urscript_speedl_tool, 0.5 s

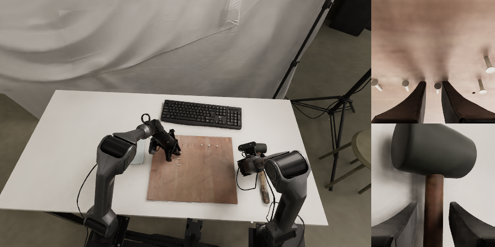R 361 919 411, 53 72 45, 82 -57 -4, 32. L -30 921 455, 46 89 -6, 6 3 100, 16. Camera 946, 1 83 56, 100 -1 0

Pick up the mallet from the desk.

speedl(in_tool([0.001, 0.000, 0.000, 0.00, 0.00, 0.00]), a=5) # right
rq_move(173) # right
speedl(in_tool([0.002, 0.000, 0.001, 0.00, 0.00, 0.00]), a=5) # left
rq_move(214) # left
